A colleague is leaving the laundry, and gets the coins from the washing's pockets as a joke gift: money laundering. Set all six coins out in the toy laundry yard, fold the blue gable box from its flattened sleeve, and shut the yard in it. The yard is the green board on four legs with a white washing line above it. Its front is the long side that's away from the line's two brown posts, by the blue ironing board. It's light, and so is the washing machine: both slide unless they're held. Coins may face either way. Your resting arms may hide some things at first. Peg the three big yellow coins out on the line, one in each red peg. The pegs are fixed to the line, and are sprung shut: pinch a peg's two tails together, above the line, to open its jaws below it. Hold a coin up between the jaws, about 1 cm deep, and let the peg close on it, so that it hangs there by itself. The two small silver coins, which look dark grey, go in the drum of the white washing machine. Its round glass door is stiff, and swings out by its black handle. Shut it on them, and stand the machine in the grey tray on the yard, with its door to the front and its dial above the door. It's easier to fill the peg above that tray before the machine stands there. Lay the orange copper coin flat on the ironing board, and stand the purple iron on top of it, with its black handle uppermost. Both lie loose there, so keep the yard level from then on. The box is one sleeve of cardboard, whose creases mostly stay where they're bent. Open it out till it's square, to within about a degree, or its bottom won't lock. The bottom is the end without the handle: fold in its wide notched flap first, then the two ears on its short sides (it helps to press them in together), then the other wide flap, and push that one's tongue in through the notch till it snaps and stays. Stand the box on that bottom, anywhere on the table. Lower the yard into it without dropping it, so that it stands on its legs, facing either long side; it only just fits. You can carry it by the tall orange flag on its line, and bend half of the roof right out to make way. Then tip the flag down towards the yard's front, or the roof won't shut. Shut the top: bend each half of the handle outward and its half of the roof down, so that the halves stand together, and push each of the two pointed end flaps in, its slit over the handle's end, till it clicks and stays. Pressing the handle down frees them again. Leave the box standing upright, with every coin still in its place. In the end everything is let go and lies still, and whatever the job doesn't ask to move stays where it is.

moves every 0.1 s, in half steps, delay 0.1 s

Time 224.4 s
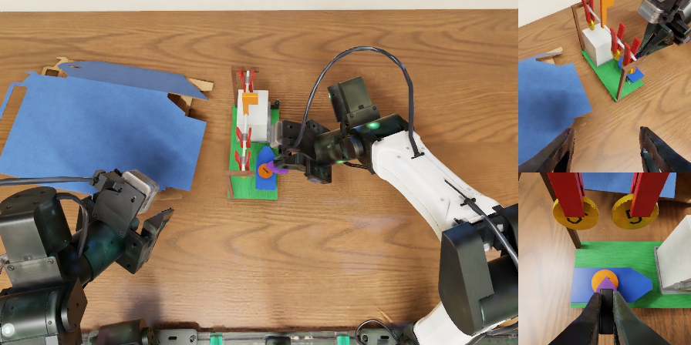C571 R506692320426567501503501600010 L461654291545561565583499444050

R472504498
R484506499
R489512501
R490516502
